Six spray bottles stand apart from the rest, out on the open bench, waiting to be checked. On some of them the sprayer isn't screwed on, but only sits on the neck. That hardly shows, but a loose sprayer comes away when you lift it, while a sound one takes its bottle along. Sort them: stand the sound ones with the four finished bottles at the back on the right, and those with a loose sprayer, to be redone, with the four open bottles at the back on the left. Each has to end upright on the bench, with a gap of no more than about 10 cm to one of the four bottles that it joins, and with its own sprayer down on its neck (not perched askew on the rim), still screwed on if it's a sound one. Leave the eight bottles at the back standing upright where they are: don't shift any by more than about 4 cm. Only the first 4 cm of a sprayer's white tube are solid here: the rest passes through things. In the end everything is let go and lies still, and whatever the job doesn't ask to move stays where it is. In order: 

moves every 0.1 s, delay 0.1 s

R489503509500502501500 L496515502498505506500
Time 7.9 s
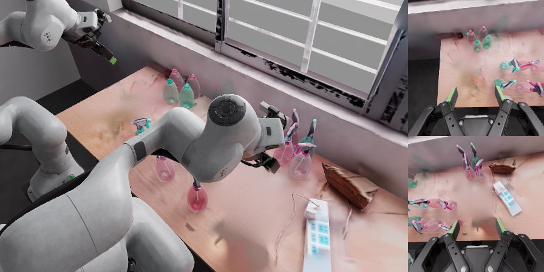C547 R543668383532587537573503432087e430625283 L410665507534586538574501433088e320625385

R479506519499504502500 L492529505496510512500
R460512535498508504500 L487546506492517517500
R444516548498511507500 L485555508488521520500
R433520557498516509500 L485562506484526519500
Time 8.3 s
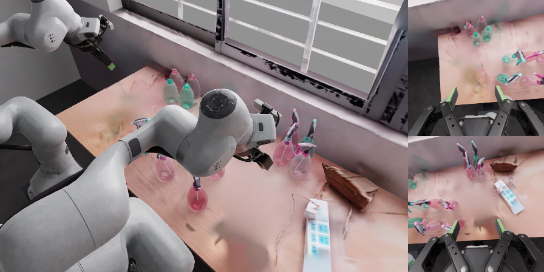C547 R537670389532588535570503429087e429624284 L407674508528591531567505426088e322622388

R429522560497519511500 L486564504481529518500
R428523561496521512500 L486564501477531514500
R429521562495523514500 L486564498474533510500
R429518565495524516500 L487563494472534505500
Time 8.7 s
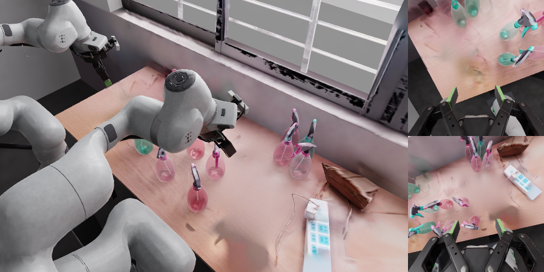C547 R516677405531591526555505417087e429621289 L402694506520598506542497409088e325612403

R428517568495525517500 L488562490470535501500
R428517569494526518500 L494557485470534494500
R429518569494527518500 L498553483470534489500
R431518569494526518500 L503547481473532484500
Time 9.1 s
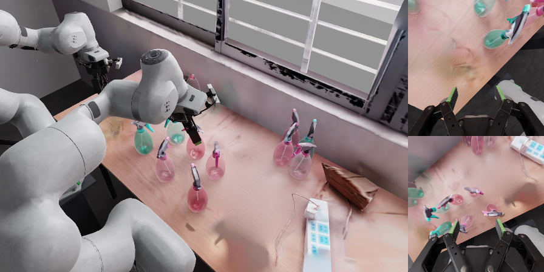C547 R494683423524596516532507406087e433612302 L397714501518594470507469405088e332603425

R431518569494526518500 L506543481475531480500
R430518569494525517500 L510537482481529476500
R428517569495524517500 L512532484485526473500
R426517568495521516500 L515526487491522471500
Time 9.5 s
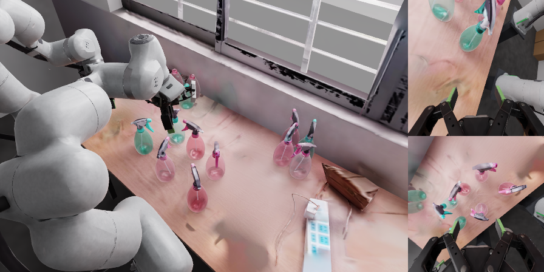C547 R474690442515599506506506400087e440604321 L399727493526577442468450419088e349599444

R427517567495519515500 L517521488495519468500
R438520560496514511500 L519515491500514467500
R453514549498509509500 L514508496501508476500
R453517549500506511500 L514504497503505475500
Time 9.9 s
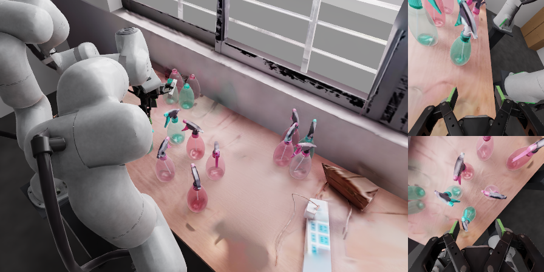C547 R454698458509600500489501401087e457600342 L404734488537564433439462430088e368601454

R467512538500504510500 L511498500502502482500
R469526531499503509500 L513496500503501477500
R472537525499502507500 L516496498505500473500
R481538518499502503500 L518496497507499469500
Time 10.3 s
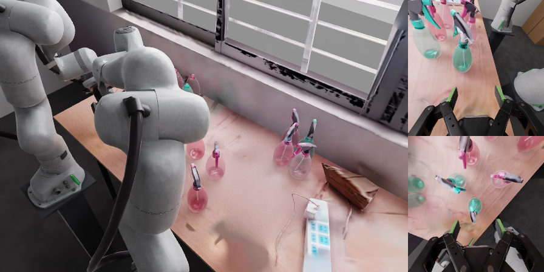C547 R445704468502600500486501401087e481604358 L408734487547558433430479432088e373602457

R486533512 L517496496507497472500
R493518508 L511499497505498479500
R497505507 L512494500504497484500e455498509
R500498507502502498500 L510493503504497486500e443499509
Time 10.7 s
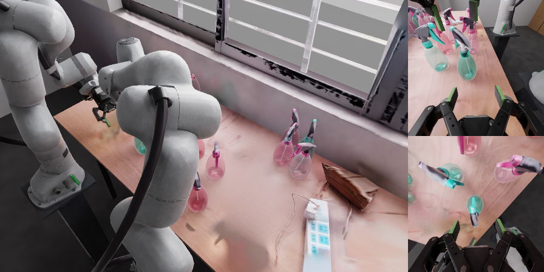C547 R440715470498600498486498401087e487609367 L412735486559548436427497431088e372603460

R501495507502502498500 L507493505507496485500e426500506
R500496506502502498500 L509491506510496481500e388508505
R500496505502502498500 L508489505513497478500e362518502
R500497505502502498500 L508488505516498475500e345528499
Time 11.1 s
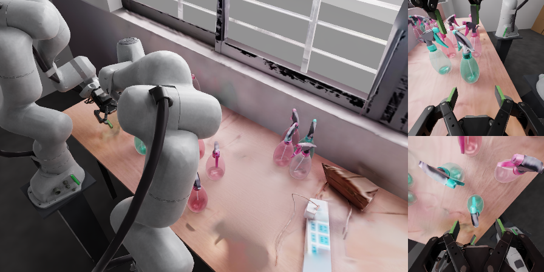C547 R440714470498600498486498401087e487609367 L414736486564544437429501429088e365604465

R500497505502502498500 L511484507518498472500e335537496
R500497505502502498500 L516479513521498469500e327545492
R500497505502502498500 L520472520524499467500e327550485
R500497504502502498500 L523465528528499466500e331553476
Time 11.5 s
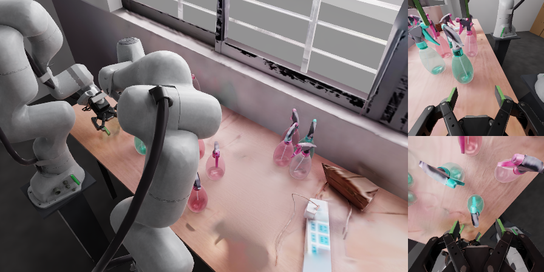C547 R440714470498600499486498401087e487609367 L411741479565540435428502430088e352607469

R500497504 L524460536528498468500e350547469
R501498502 L522458541527496472500e373541464
R502498502 L518461541524495477500e399533463
R502499502 L513468533519495484500e428525468
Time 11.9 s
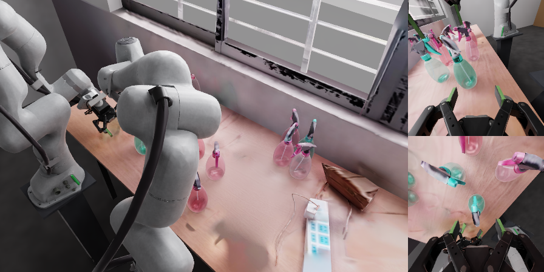C547 R440714471499600500485499401087e487609367 L414738481570535438429522433088e329614470

R502499502 L508480519511496490500
R502498502 L507493504505499496500
R501498501 L506501496
R501498501 L505502494
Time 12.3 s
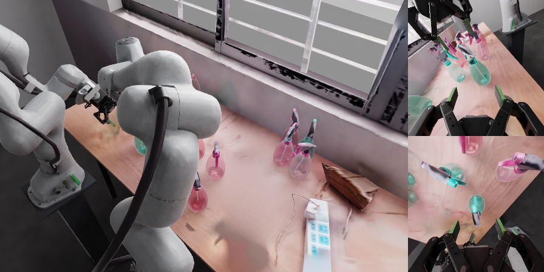C547 R440714471499600500485499401087e487609367 L416731489578533446437538432088e313619462

R501499501 L504503494
R501499501 L503503495
R501499501 L502503495
R502499501 L502503495
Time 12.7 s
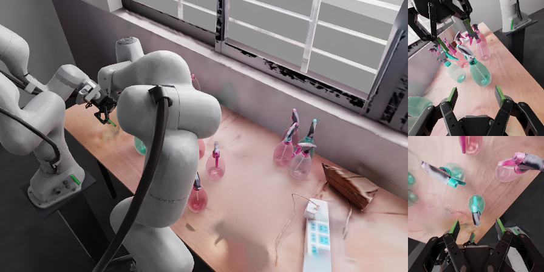C547 R440714471499600500485499401087e487609367 L416731489577533446437538433088e313619462

R502499501 L502503495
R502498501 L502503495
R501498501 L502503495
R501498501 L502503496
R501498501 L501502497
R502499501
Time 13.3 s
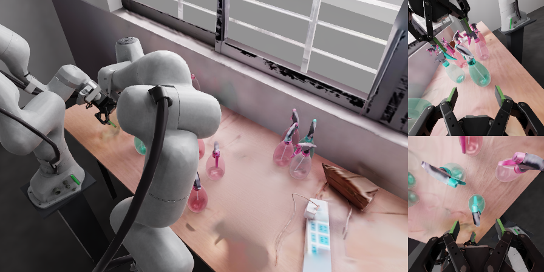C547 R440714471499600500485500401087e487609367 L417731487576535445435539434088e313619462

R502499501
R502499500
hold
hold
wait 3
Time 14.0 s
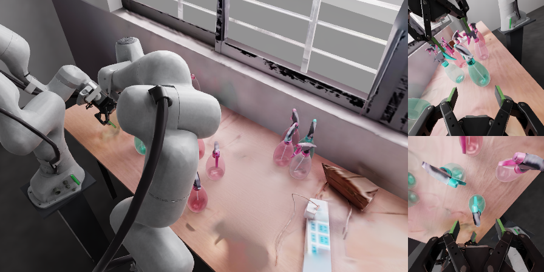C547 R440714471499600500485500401087e487609368 L417732487576535445435538434088e313619462

R498508501500498499500
R495518502500497499500
R494522501500497500500
R493524500
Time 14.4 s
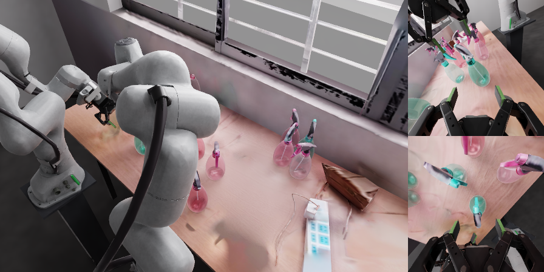C547 R440715472501600501486501401087e486609368 L417732487576535445435538434088e313619462

R495520498499498502460
R496515498499499502460
R497511498499499502460
R497509498499499502460
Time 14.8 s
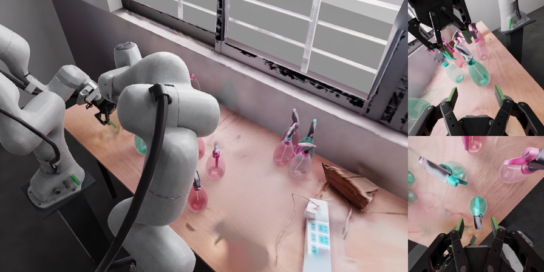C547 R440719472501600501487501401060e486610370 L417732487576535445435538434088e313619462

R497508497499499502460
R497508497499499502460
R497508497499499502467
R497508497499499502482
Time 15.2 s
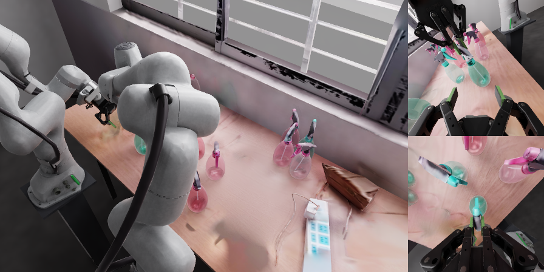C547 R440719473501600501488501401018e486610370 L417732487576535445435538434088e313620462

R497508497499499502482
R497508497499499502482
R497508497
R497507497
R497507497
R497507497
R497501497
R497494497
R497489497
R497484497
R498484497
R499485497
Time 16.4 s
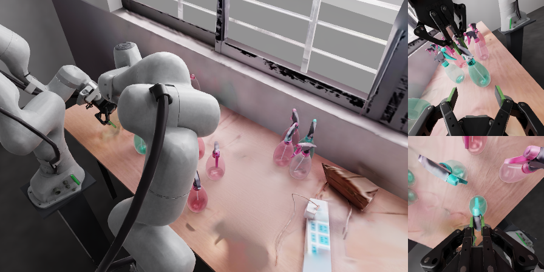C547 R439719473501600501488501401018e486610370 L417732487576535445435538434088e313620462

R500486497
R500487497
R500487497
R500488496
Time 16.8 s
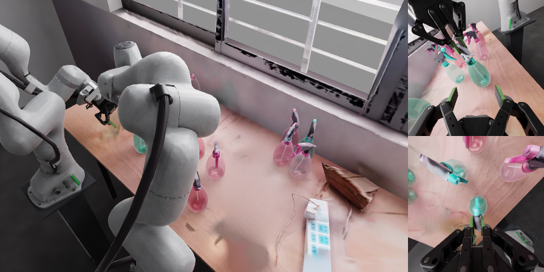C547 R439718473500600502488502401018e487610370 L417732487576535445435538434088e313620462

R500489496
R501490495
R501490495
R501491495
R501491495
R501491495
R501491495
R501491495
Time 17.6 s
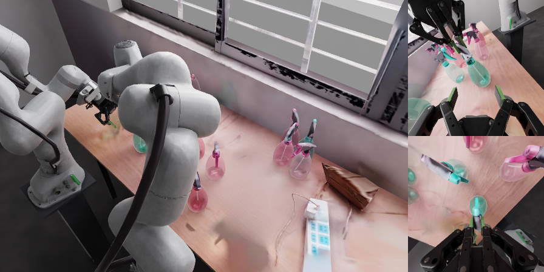C547 R439717473500600501488501401018e487610370 L417732487576535445435538434088e313620462

R501491496
R501493498
R501496499
hold
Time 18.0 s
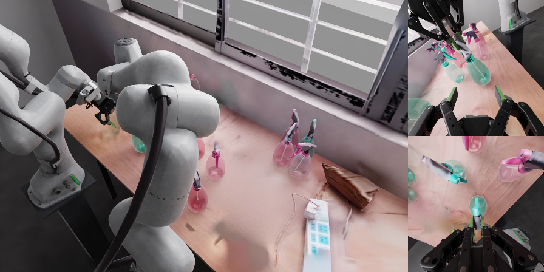C547 R439715472500600500488500401018e486609369 L417732487576535445435538434088e313620462

hold
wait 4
R502492510
R504484521
R508482541
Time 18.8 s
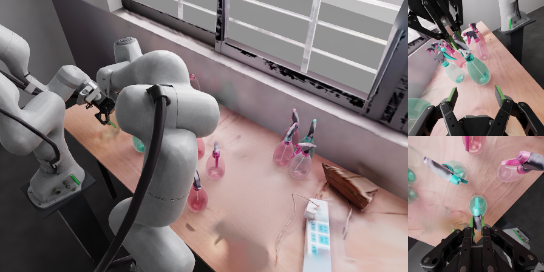C547 R440714473500600500488500401018e486610369 L417732487576535445435538434088e313620462

R510486558
R511497569
R512509576
R519518577
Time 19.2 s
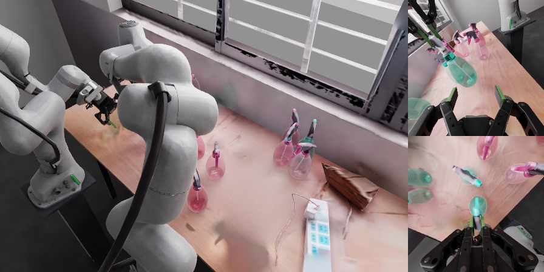C547 R444704485500600502488502401018e486613374 L417732487576535445435538434088e313620462

R525522576
R534522572
R540520569
R548519560
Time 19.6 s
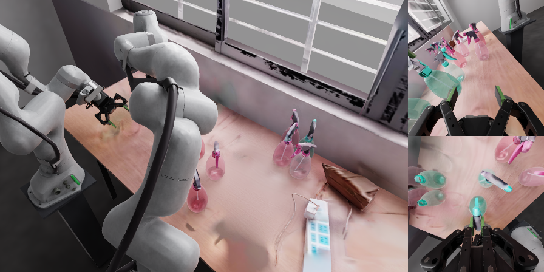C547 R452705504498600500489500401018e486626388 L417732487576535445435538434088e313620462

R554518552
R560519537499501497490
R565520525499501496490
R567520511500501496490
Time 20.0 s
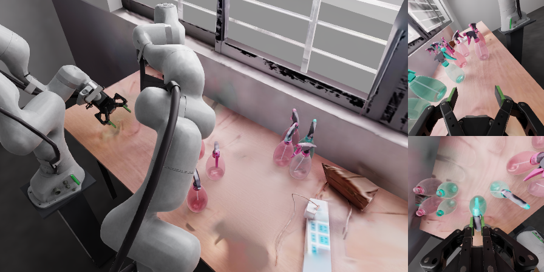C547 R468705516496600500489500401018e487638397 L417732487576535445435538434088e313620462

R569519500500501496490
R572518488499501496490
R575518479499501496490
R578518469499500496490
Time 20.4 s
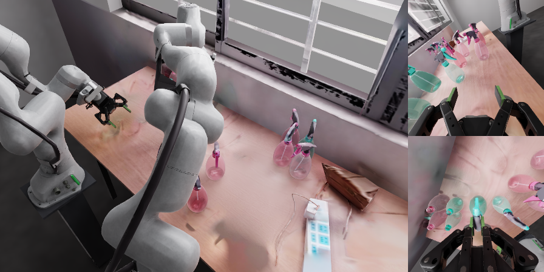C547 R490705517497600501488500401018e493640396 L417732487576535445435538434088e313620462

R579517462499500497490
R580516456499500497490
R581516453499500497490
R580517452498501497490
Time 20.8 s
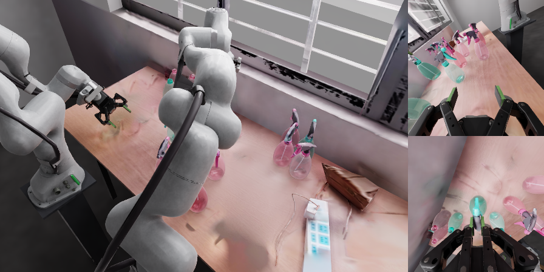C547 R516705508497600501489501401018e503634388 L417732487576535445435538434088e313620462

R579518452498501497490
R578518454
R578518456
R576521458
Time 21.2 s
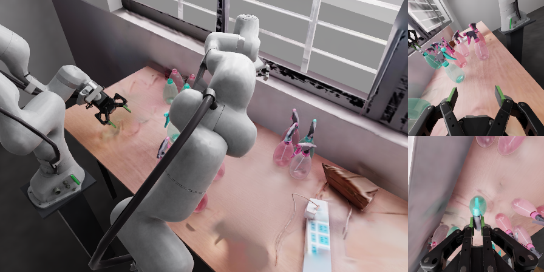C547 R542706495498600501488500401018e511629380 L417732487576535445435538434088e313620462

R574523460
R561530466
R550536472
R529541484
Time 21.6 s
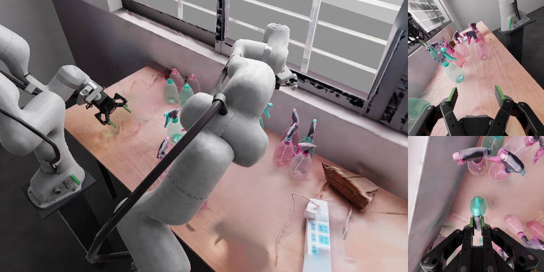C547 R566708483499600500488500401018e517629374 L417732487576535445435538434088e313620462

R513545493
R502540500
R497534503
R498526502499500499530
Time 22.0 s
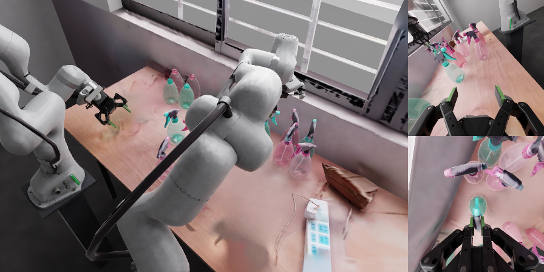C547 R572715479499600500488500401018e519630373 L417732487576535445435538434088e313620462

R499521502499500499530
R500519502500500499530
R500519502500500499519
R500506502499500499506
